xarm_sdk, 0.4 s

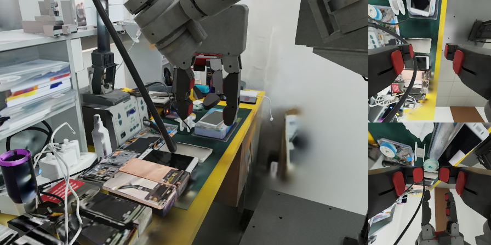R 390 27 98, -23 64 -74, -94 -34 0, 10. L 290 155 132, -1 0 -100, -100 -8 1, 106. Camera -9 860 438, 43 -81 -39, -88 -47 0
right.set_servo_cartesian([390.4, 27.4, 97.6, 179.8, 42.6, -70.3])
right.set_gripper_position(83)
left.set_servo_cartesian([290.1, 154.7, 131.7, 179.4, -0.2, -85.5])
left.set_gripper_position(850)

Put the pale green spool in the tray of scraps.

right.set_servo_cartesian([409.4, 30.2, 96.2, 180.2, 43.1, -74.7])
right.set_gripper_position(12)
left.set_servo_cartesian([287.7, 152.9, 132.1, 179.5, -0.3, -85.6])
left.set_gripper_position(847)
